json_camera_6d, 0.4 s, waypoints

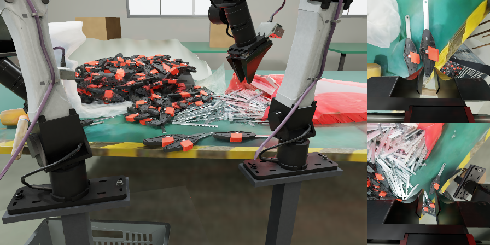R 177 -127 762, 40 76 51, 48 30 -83, 30. L -349 7 737, 53 57 62, 59 28 -76, 29. Camera 316, 0 -93 -36
{"right": {"position": [0.177, -0.127, 0.762], "rotation": [0.781, -0.575, 0.243, 0.476, 0.298, -0.827], "gripper": 0.030}, "left": {"position": [-0.349, 0.007, 0.737], "rotation": [0.608, -0.771, 0.189, 0.588, 0.278, -0.760], "gripper": 0.029}}

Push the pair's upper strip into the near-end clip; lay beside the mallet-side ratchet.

{"right": {"position": [0.177, -0.127, 0.762], "rotation": [0.781, -0.575, 0.243, 0.476, 0.298, -0.827], "gripper": 0.030}, "left": {"position": [-0.348, 0.007, 0.735], "rotation": [0.602, -0.774, 0.196, 0.589, 0.265, -0.763], "gripper": 0.000}}
